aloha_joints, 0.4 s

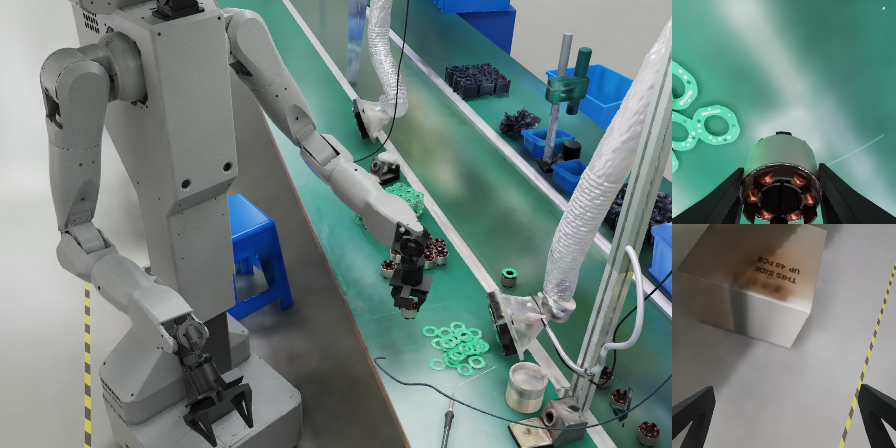R joints 5 -10 1 96 1 -37 0, 603 -291 156, 80 -9 -59, 3 -98 18, 89. L joints 9 27 -15 -81 -59 40 84, 526 327 79, -1 1 -100, -86 -50 1, 44. Torso joints -151. Base. Camera 1448 -779 1317, -61 56 -56, 68 74 0
[0.166, 0.467, -0.266, -1.417, -1.021, 0.690, 1.465, 0.49, 0.094, -0.167, 0.017, 1.674, 0.018, -0.652, -0.008, 0.99, -0.151, 0.000, 0.000, 0.000]

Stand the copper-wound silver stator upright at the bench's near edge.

[0.215, 0.426, -0.335, -1.391, -1.047, 0.666, 1.468, 0.36, 0.094, -0.167, 0.017, 1.674, 0.018, -0.652, -0.008, 0.99, -0.151, 0.000, 0.000, 0.000]
